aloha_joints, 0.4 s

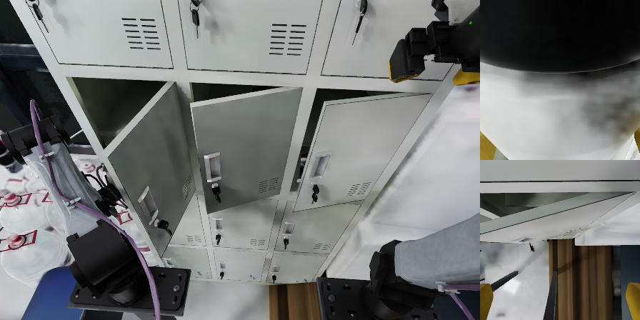R joints -12 76 98 -83 -5 -11, 275 -277 309, 48 -2 -88, -1 -100 1, 93. L joints 45 164 58 74 75 33, 371 370 -126, 83 -54 -14, -55 -84 -3, 92. Camera -143 25 525, 68 3 -73, 6 -100 2
[0.777, 2.870, 1.021, 1.285, 1.310, 0.575, 0.99, -0.216, 1.333, 1.705, -1.445, -0.089, -0.189, 1.00]

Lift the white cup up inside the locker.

[0.744, 2.908, 1.066, 1.357, 1.290, 0.511, 0.96, -0.216, 1.333, 1.705, -1.445, -0.089, -0.189, 1.00]
